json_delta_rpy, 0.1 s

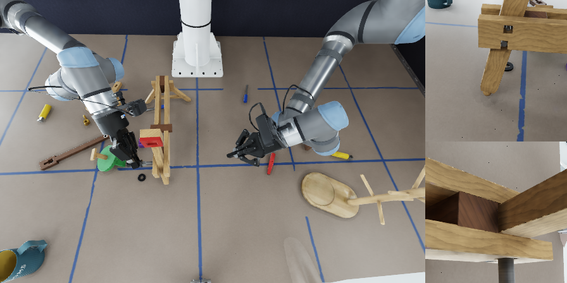R 628 -196 166, 67 30 -68, 71 4 71, 19. L 609 105 149, 10 -79 -60, -99 -13 0, 0. Camera 807 5 703, -41 7 -91, 6 100 5

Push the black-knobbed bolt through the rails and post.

{"right": {"position": {"x": 0.0, "y": 3.0, "z": 0.0}, "grip": 0.00}}
